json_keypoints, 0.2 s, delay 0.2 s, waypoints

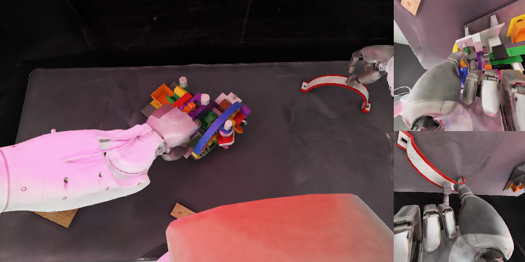R 600 -379 119, 4 10 -99, -92 39 0, 30, tips -48 -75 199, -45 -114 199, -25 -78 97, -5 -81 91, 14 -87 81. L 409 89 162, 17 -15 -97, 90 -38 21, 20, tips -45 79 195, -44 107 194, -27 76 99, -5 79 94, 13 84 84. Camera 175 75 803, 37 -1 -93, -3 -100 0
{"right": {"points": [594.5, -391.0, 238.7, 622.7, -389.0, 119.4, 576.6, -369.3, 119.4], "thumb": [-47.6, -74.8, 198.7], "index": [-45.4, -113.6, 198.8], "middle": [-24.8, -77.6, 96.5], "ring": [-4.7, -80.5, 90.7], "little": [13.5, -87.0, 81.4]}, "left": {"points": [388.7, 107.3, 278.6, 427.0, 81.5, 166.0, 390.7, 96.7, 157.4], "thumb": [-44.8, 79.2, 194.5], "index": [-43.8, 107.4, 194.1], "middle": [-26.5, 76.2, 98.7], "ring": [-5.4, 78.8, 93.9], "little": [13.2, 84.3, 83.6]}}

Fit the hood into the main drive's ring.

{"right": {"points": [591.6, -400.6, 232.8, 619.4, -398.6, 113.4, 573.7, -378.9, 113.5], "thumb": [-47.7, -74.7, 198.7], "index": [-45.5, -113.8, 198.8], "middle": [-24.9, -77.7, 96.4]}, "left": {"points": [383.2, 122.3, 333.8, 423.2, 95.6, 221.6, 383.3, 112.4, 212.2], "middle": [-26.5, 76.1, 98.8]}}
